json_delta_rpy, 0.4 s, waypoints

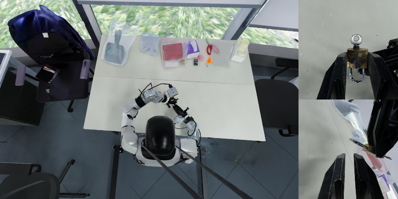R 259 -110 90, 76 65 -7, 41 -40 82, 11. L 284 -106 124, 13 -73 -68, -88 -40 26, 24. Camera -28 51 1042, 32 1 -95, 4 -100 1

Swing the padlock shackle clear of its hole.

{"right": {"position": {"x": -1.1, "y": 2.9, "z": 0.0}, "rotation": {"roll": 0.0, "pitch": 0.0, "yaw": 0.4}, "grip": 0.12}, "left": {"position": {"x": -1.6, "y": -0.6, "z": 0.2}, "rotation": {"roll": -0.2, "pitch": 0.2, "yaw": -0.3}, "grip": 0.11}}
